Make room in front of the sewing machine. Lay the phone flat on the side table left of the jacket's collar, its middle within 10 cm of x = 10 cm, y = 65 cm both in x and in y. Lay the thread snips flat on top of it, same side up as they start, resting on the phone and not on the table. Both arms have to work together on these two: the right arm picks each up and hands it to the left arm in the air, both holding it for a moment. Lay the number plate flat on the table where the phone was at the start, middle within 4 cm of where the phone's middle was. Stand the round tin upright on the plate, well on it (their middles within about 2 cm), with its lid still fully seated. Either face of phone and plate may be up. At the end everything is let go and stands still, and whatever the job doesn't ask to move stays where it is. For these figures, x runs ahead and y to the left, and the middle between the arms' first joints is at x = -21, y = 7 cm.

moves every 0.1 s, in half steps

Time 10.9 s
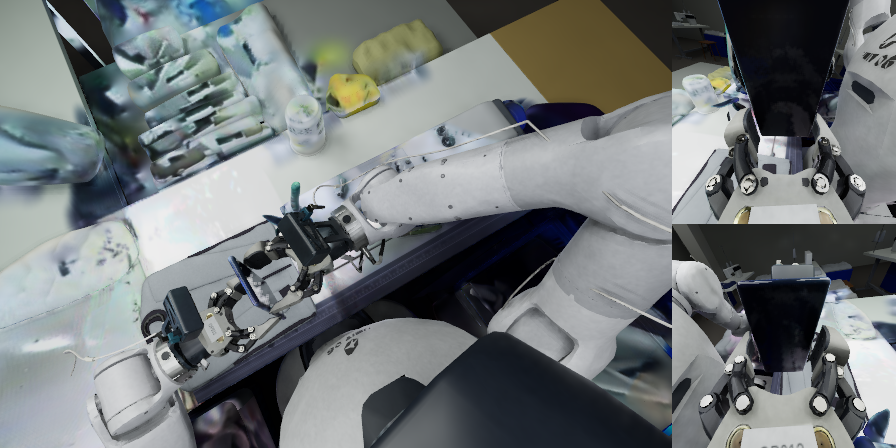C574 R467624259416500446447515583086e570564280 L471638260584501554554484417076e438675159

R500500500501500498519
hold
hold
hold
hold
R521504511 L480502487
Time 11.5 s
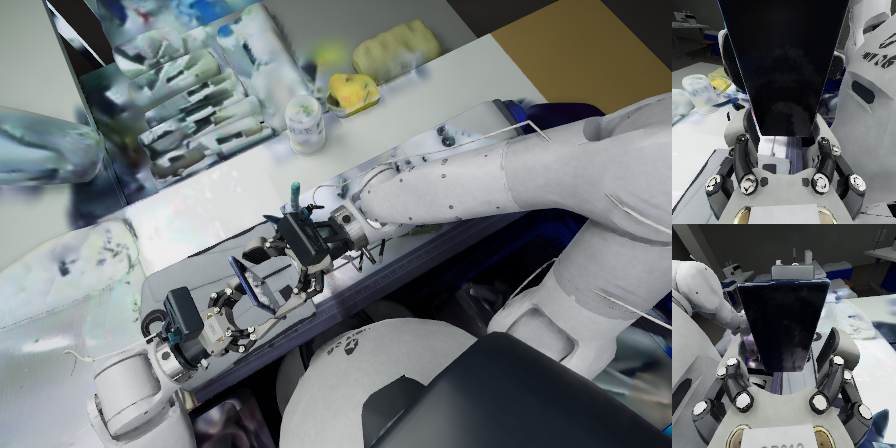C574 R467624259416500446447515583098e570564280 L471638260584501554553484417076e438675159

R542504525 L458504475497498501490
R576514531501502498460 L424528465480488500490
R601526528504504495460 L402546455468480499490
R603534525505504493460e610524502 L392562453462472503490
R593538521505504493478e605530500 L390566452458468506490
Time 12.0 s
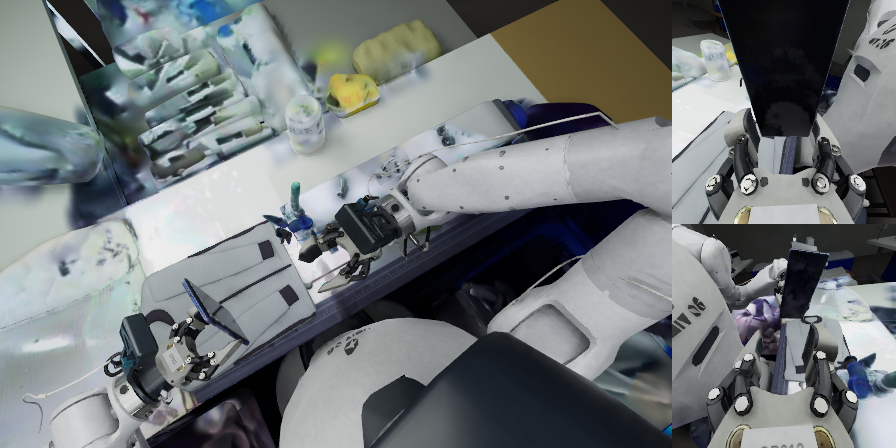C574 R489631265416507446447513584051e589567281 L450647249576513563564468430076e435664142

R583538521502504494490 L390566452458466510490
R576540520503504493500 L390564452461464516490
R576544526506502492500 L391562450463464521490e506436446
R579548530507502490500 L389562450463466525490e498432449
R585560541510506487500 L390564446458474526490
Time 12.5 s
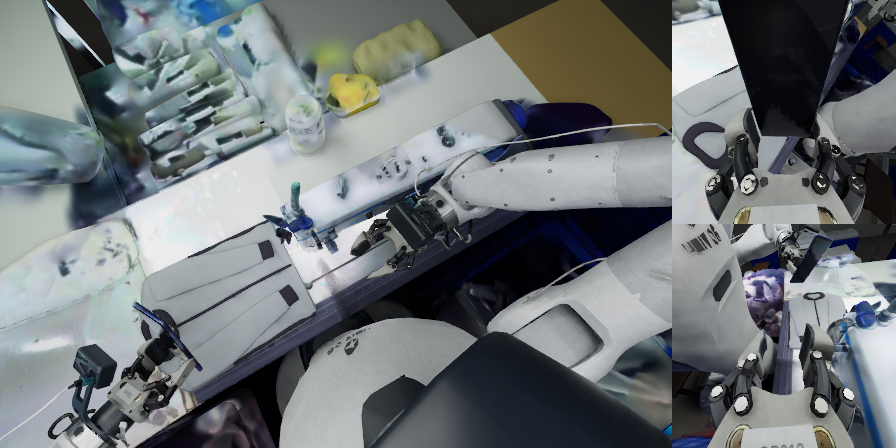C574 R509644271417518447448512585045e605572277 L423663237550548572586463465076e436649129

R592570549513508484500e555524478 L390562446457478525490
R594576554517514481500e544512469 L391558449455486524490e448426489
R595580558523518477500 L391558449453492523490e432410497
R594582560529524473500 L392560447449498522490
R593584562532528470500 L391560444447500521490
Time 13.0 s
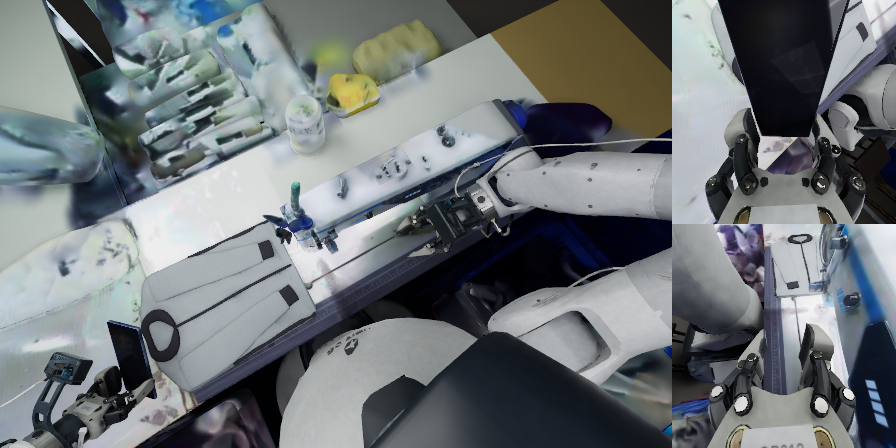C574 R533665285417545466462502593045e613572270 L396678223531583547595473486076e423633130

R592584559532530472500 L390558446449500522490
R593584558533530473500 L393560445449500522490e433420545
R594584556530526476500 L393560445451498527490e441426546
R592584555528522481500 L394558443452498531490
R576572546521518487500e530530511 L413548454462496527490
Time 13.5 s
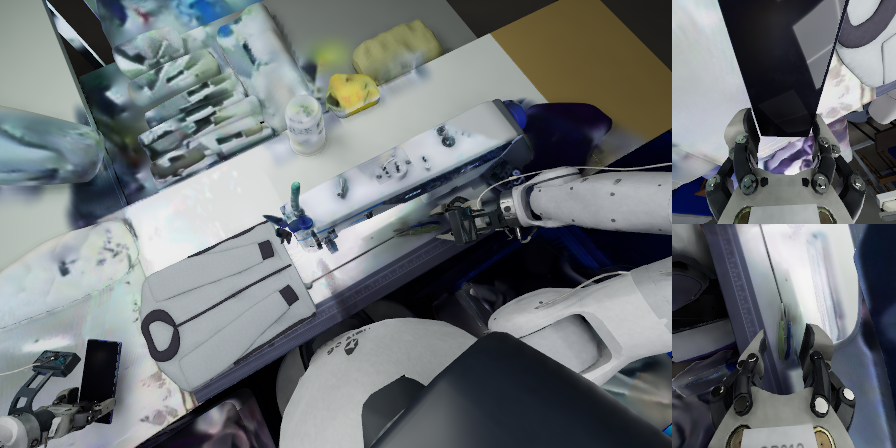C574 R556686300425566500482479596045e615572267 L369692210508599509600493494075e409618140

R564560534513514490500 L431540464471496522490
R533530519507508494500 L461522479484498513490
R511510505 L489508491494498504490
hold
hold
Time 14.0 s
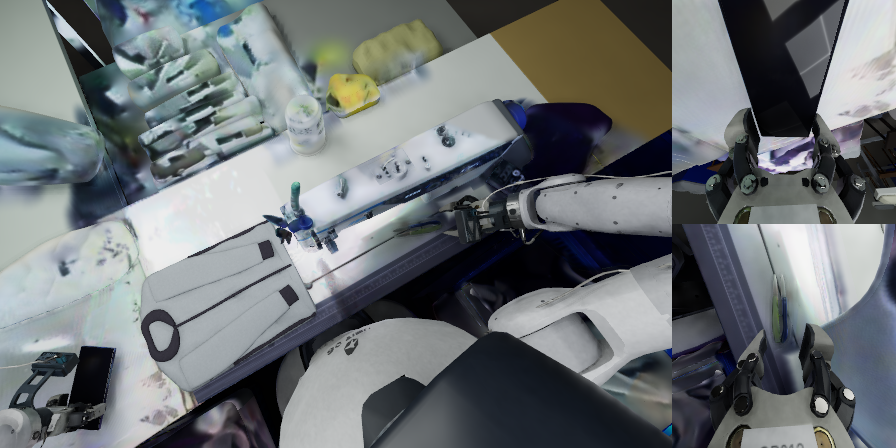C574 R562691304428569507485475596045e618575268 L363696207500600499600500496075e406616144

hold
R492516499 L496514498
R486530498499498502500 L496526498
R477540497 L497530497
R478546499 L498526495
R481536498 L497520497
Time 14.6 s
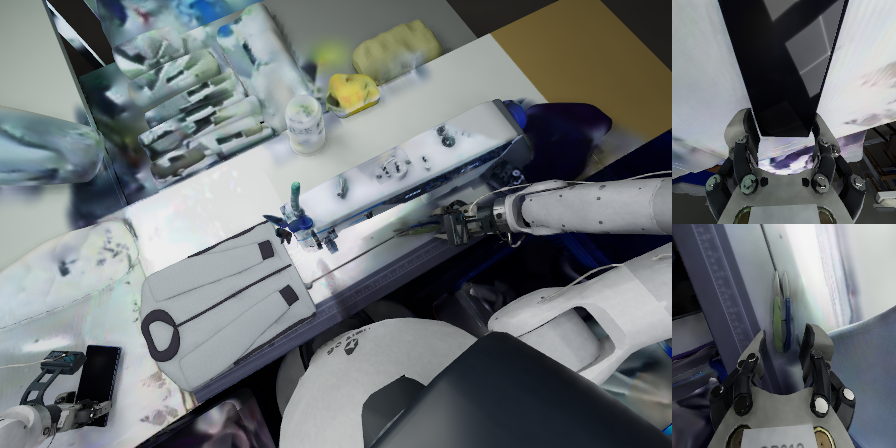C574 R559699304428569506485475596045e621582273 L363701207500600499600500496075e405615145

R487524499 L497516497
R492516499 L497512497
R494512499 L499510497
R496508500500498500485 L498508499
R500508500500498500486 L498506499
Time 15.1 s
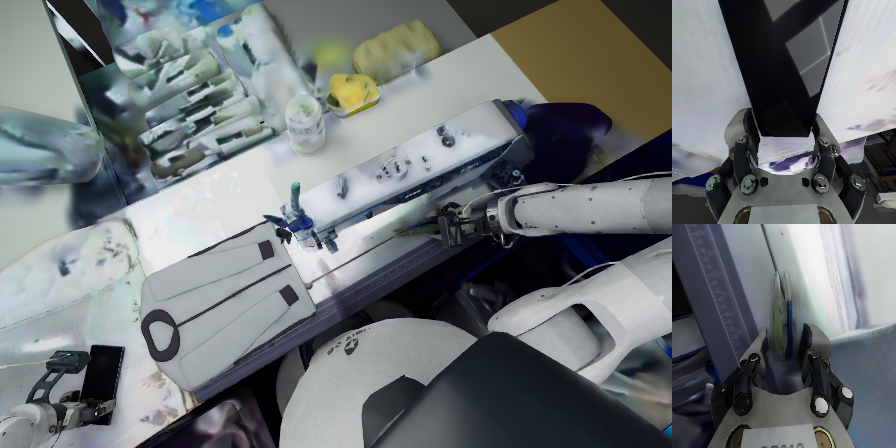C574 R557702304427568506485475596036e623586275 L363704207500600499600500496075e404615146

R503504499500500500468 L496504498497500501515
R501502498500500500475 L497502497498500499515
R501500498498500499482 L497502497500500500513e501510498
R501500498498500499482 Le502510496
R501502498500500500482
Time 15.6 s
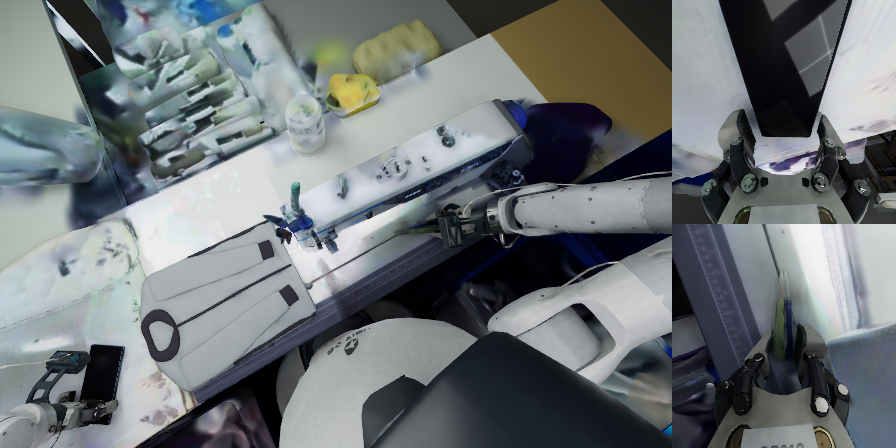C574 R557703304427568505485476596026e623586275 L362705207500600499600500496089e404616146

hold
hold
hold
hold
hold
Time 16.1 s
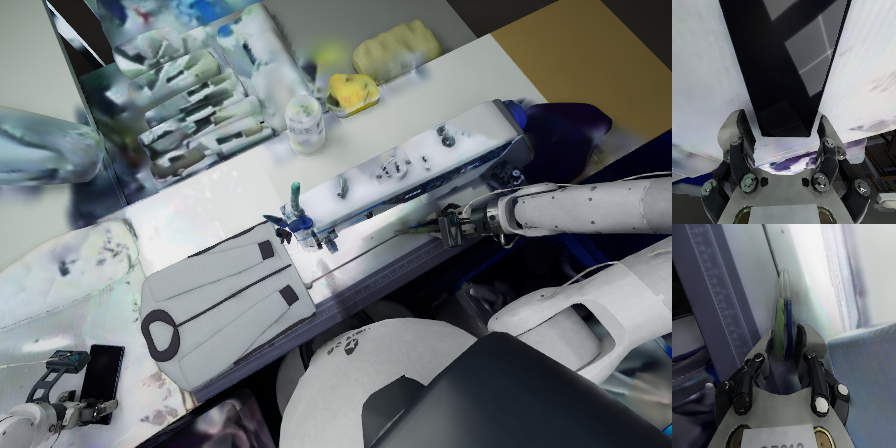C574 R557703304427568506485475596026e622586275 L362705207500600499600500496089e405616145

hold
R502482494498498499490 L504476500
R506464492496496498490 L507452503503502499500
R481454479493490495490 L550442537526512500460
R458456462489482491490 L586444557546518500460
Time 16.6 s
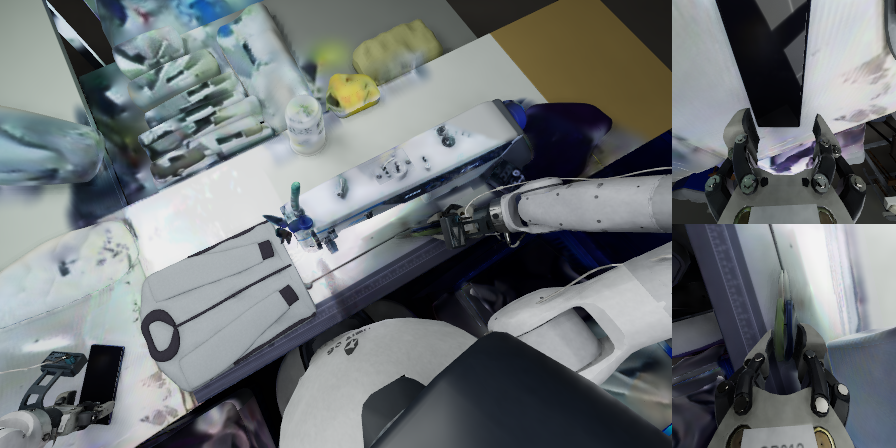C574 R556697299429571498479481596026e619580273 L369697209501600509600500491068e410620139

R431458448485474489490 L616456565552524496471
R420464444484472487490 L621464568553526494490
R412468436487470486490 L627470564549532488500e566534454
R411472433489468484490 L627472559546534485500e553526468
R409474432493466486490 L623472549539538480500
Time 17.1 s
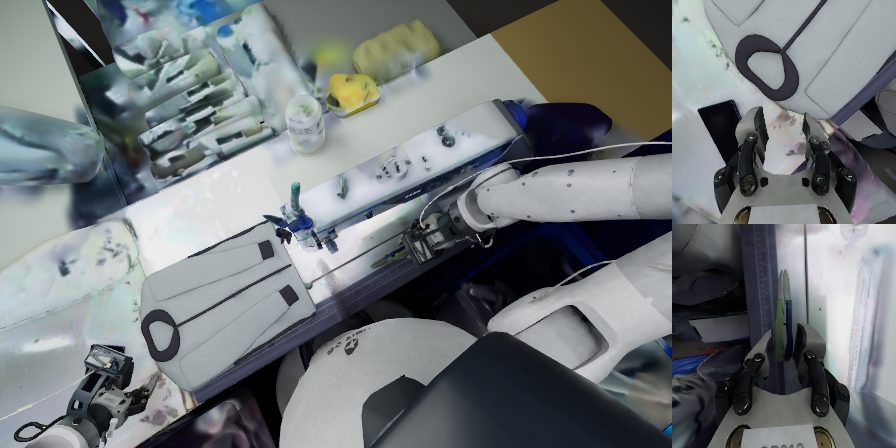C574 R536689284443578473456498590026e609574277 L400688225519586548593500464049e425630127

R412476431495466487490 L622470546534540476500
R412476431497470488490 L621464548532542477500
R411476433498474488490e418484532 L624462547529544478500
R410474437500484491490e421484522 L630466537521542481500
R406470440500490496490 L631468530518540484500
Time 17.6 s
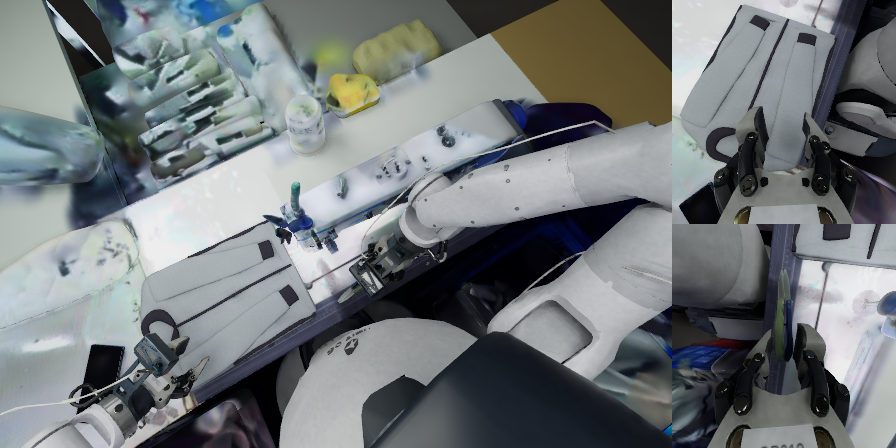C574 R514683269457582462441507581026e591570284 L431679237553565555574498432049e421624129

R406470444501498498490 L634464532518538488500
R407468449500506500490 L634466532516536489500
R411466455501512503490e448486490 L634462532515534491500
R413466458502516505490e460490491 L633464529513532495500
R430464461502518510490 L616468524511528496500
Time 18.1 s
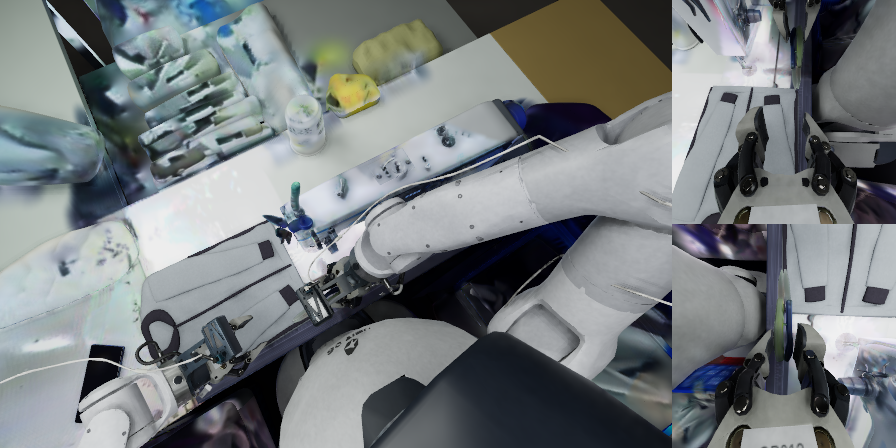C574 R493675259452581466450507586026e576565283 L460671245570554546553503416049e410621139

R445466465504516511490 L593476516508524497500
R472480479502508505490 L549488508503512497500
R490492489 L518498499
R497498497
hold
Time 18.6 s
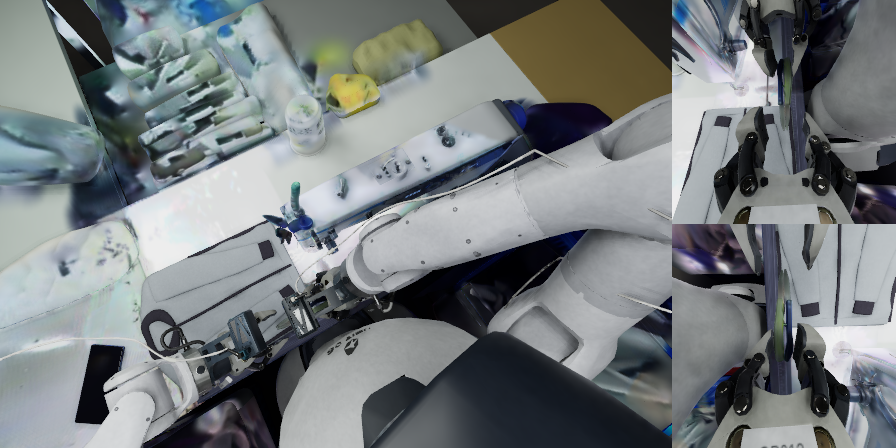C574 R486671254447580471456504590026e574563280 L472668247576551541545505411049e402614150

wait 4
L513504506500502500500
L522510510500504500500
L532518512500506500500
L535522515500508500500
L526520509
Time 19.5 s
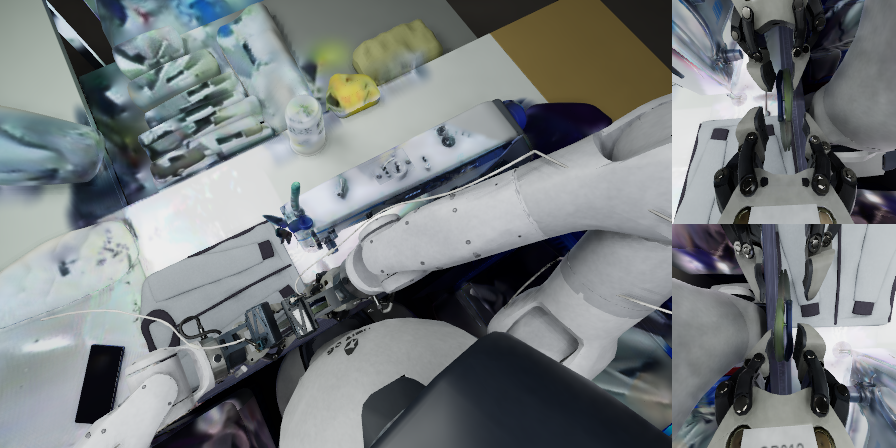C574 R486671254447580471456503590026e574563280 L478670251577550539542506409049e397608161

L517516507
L507508503500500500460
L502504501500500500460
L497502501500498500470
L500502500498500499486
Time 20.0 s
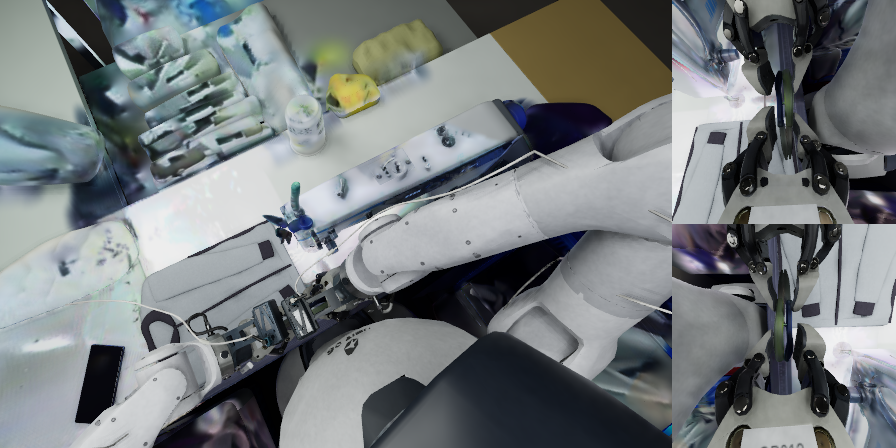C574 R486671254447580471456504590026e574563280 L480672251577550538541506409021e396605166

L500500500500500500486
L498500499500500500486
hold
hold
hold
hold
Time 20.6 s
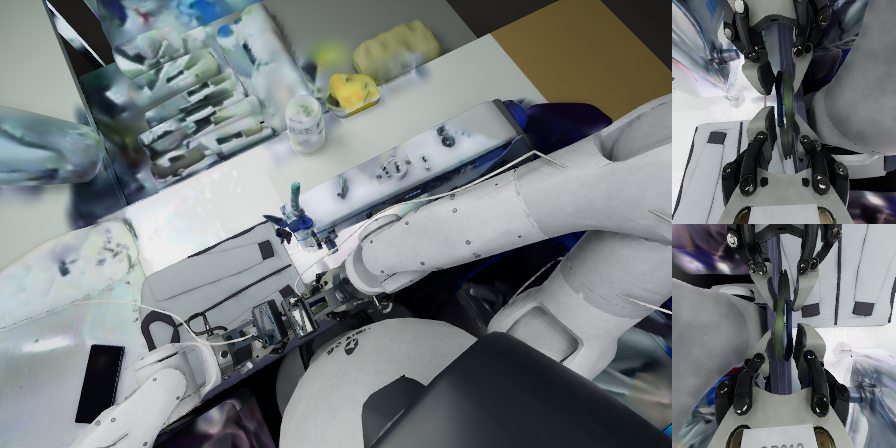C574 R486671254447579471456503590026e574563280 L480672251577550538541506409021e396605166

R501500503500500500519
R501500503500500500519
R502500501500500500515
hold
hold
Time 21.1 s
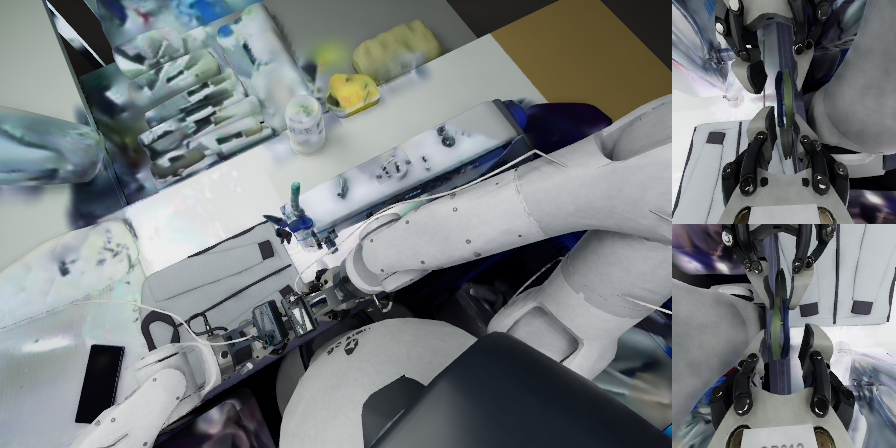C574 R486671255447580471456503590044e575563280 L480672251578551538541505409021e397607164

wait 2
R515484505500496500500 L483494495502498501490
R531466514 L466486488503496499490
R568478529501480494540 L445492485508486497490
R602498536498464488540 L430500485515478496490
R614518545498458484540e581548535 L418510484518470495490
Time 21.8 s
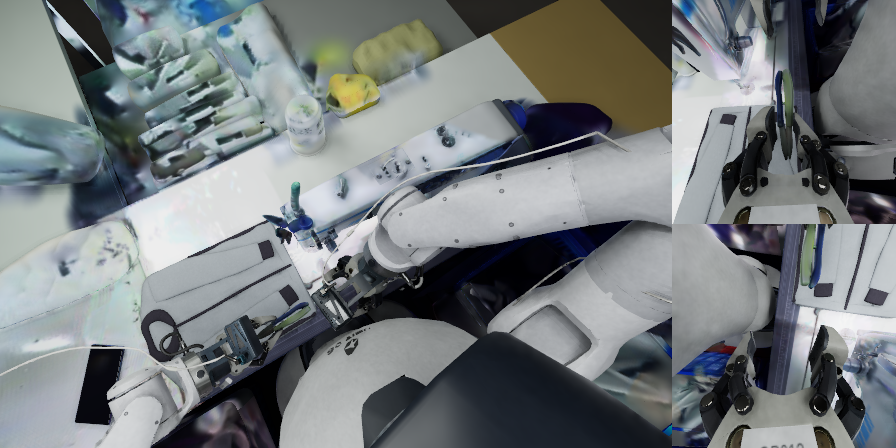C574 R504668259460583461438507578082e589566280 L467672247574547549550512414021e407618144

R613528547501454483529e568558545 L409516484519464495490
R609532550503454482517 L403522482517460496490
R607532555505454483506 L400524479514460497490
R605528561508454482500 L399524476508460501490e584510447
R603526564512454481500 L398524473502460505490e572500459
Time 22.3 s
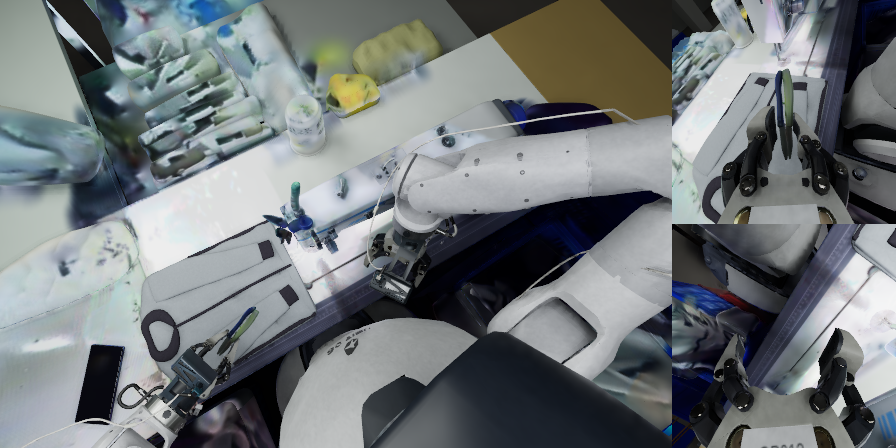C574 R530676272491589455412513545104e598574285 L443677242552538576575522438021e431629123

R623524579521448476500e429426443 L400522470495462507490
R632524588524446475500e468462464 L399520467492462508490
R633522590527444479500e512492481 L399518467492464509490
R626522587526446485500 L399518467490466509490
R612522579523450492500 L399516467490470509490e534520493
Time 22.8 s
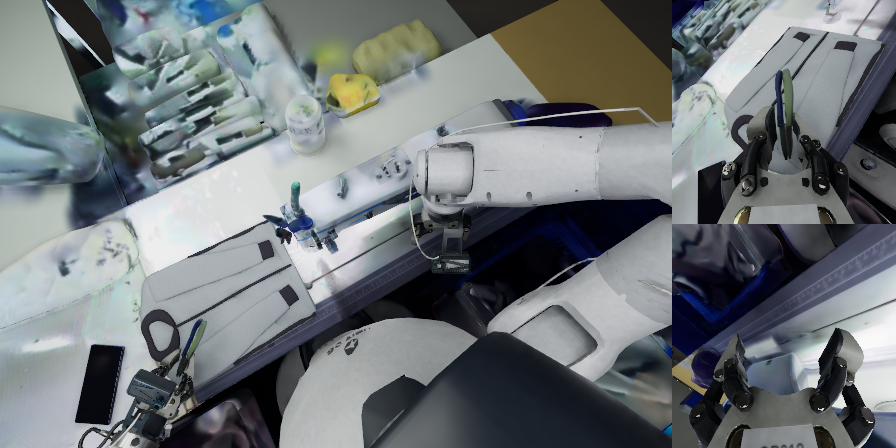C574 R560682293521596480403522504104e596567277 L418682234523548585589524462021e443629118

R604522571523452497500e517482460 L400514465492472508490e528524497
R601522568522454501500e510474448 L399510467495474507490
R606520568523454503500 L399512467494478508490
R603520569518454508500 L399512467494480508490
R605520569513454510500 L399510467494480508490
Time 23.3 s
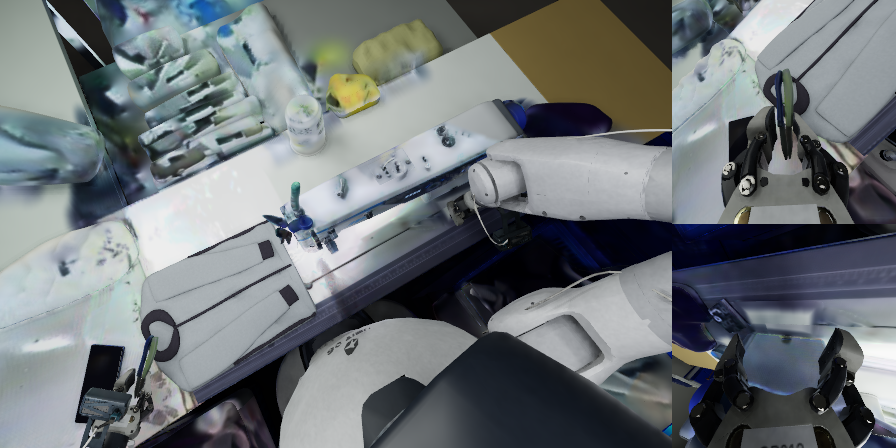C574 R584688314519598511410521462104e603565268 L393686225503554584594528479021e445632118

R608520573506456511500 L399510467493478506490
R608520573499458513500 L399510467493478506490
R608518577488458512500 L402510469495480507490
R607516579480458511500 L408508471496480505490
R594512569480466506500 L422506475495482502490
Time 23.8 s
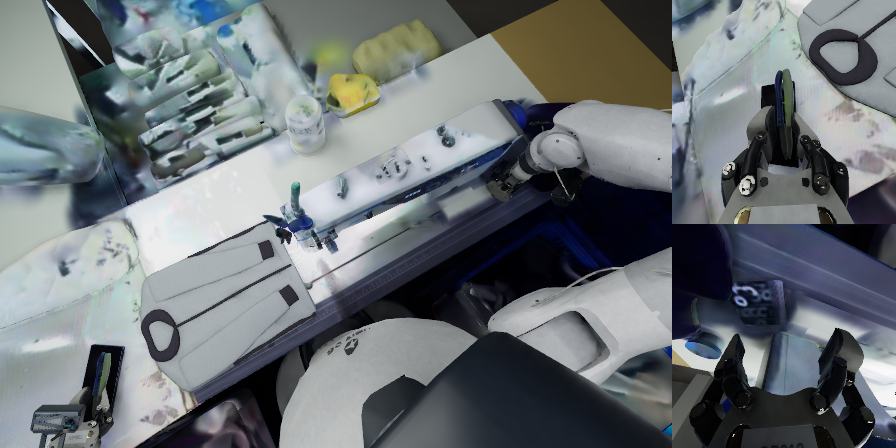C574 R609692332502600506433506426104e612572271 L370690217485558580595531495021e440633120

R576510557482476505500e504544561 L433504478495486502490
R540504533490488502500e492522538 L463500490498492504490
R518502514 L486498498
hold
hold
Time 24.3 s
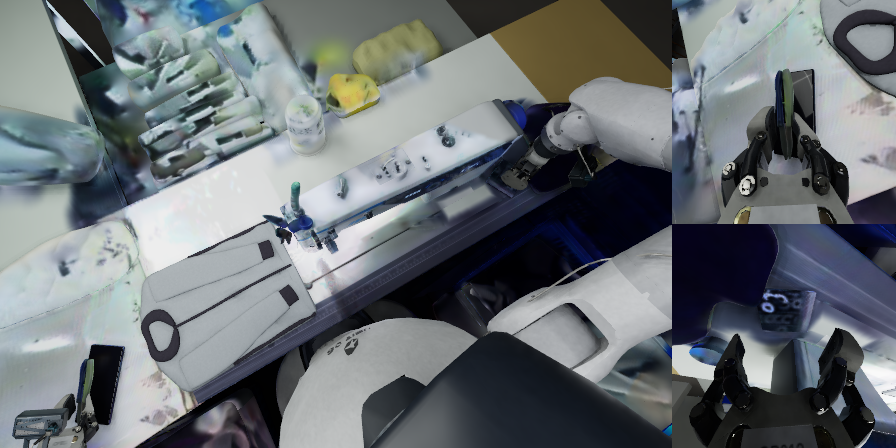C574 R616693338500600500439500420104e612577278 L363690214480559578594533499021e438633121

L501498503
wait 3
R498518499500496500500 L501514503
R499534497500492500500 L501526503
R497548497500492500500 L500534500
R496552498500492500500e489518530 L500530500
R496540498e478510532 L500524500
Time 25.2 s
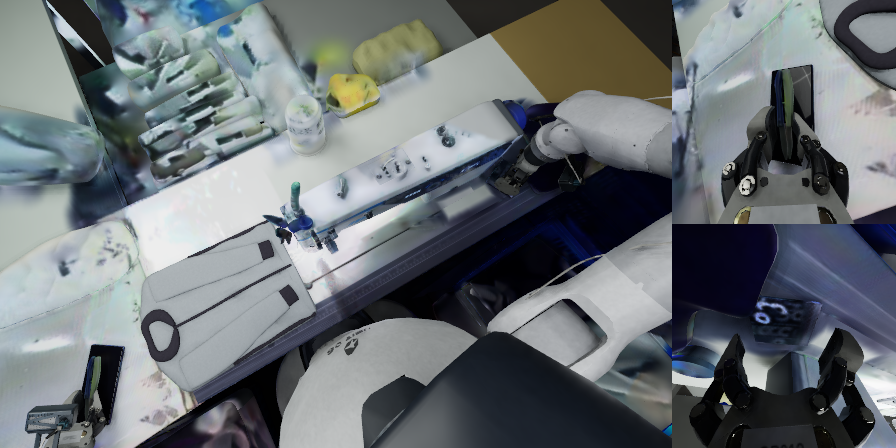C574 R615702337499600500444500417104e613581282 L364696215480559578594533499021e437635122

R503528497 L498518499
R504516502 L498514499
R502512501 L499512497
R502506501502500501484e468492519 L499508497
R499502502502500501484e460488522 L498508499
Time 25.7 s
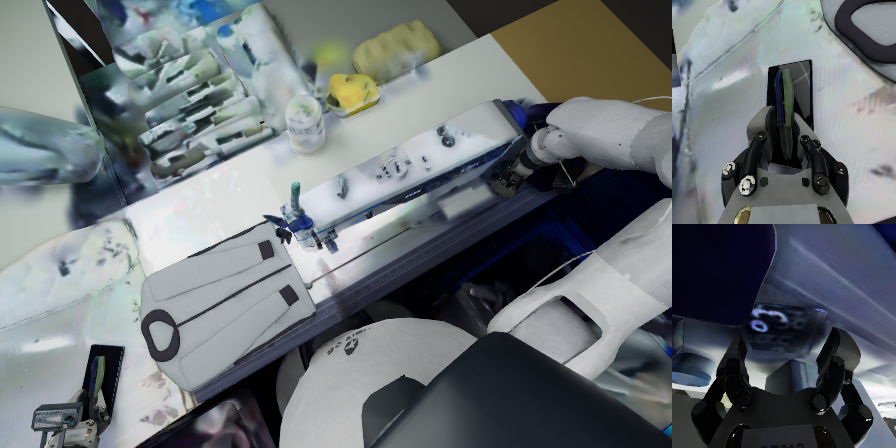C574 R614706338499600501444500417099e609582286 L364698215480559578594533499021e436635122

R506500496499500497464 L498506499498500499522
R503500497498500499472 L498504499499500497522
R503500497498500499479 L498502499499500497517
R503500499500500500479
R501500498500500500479
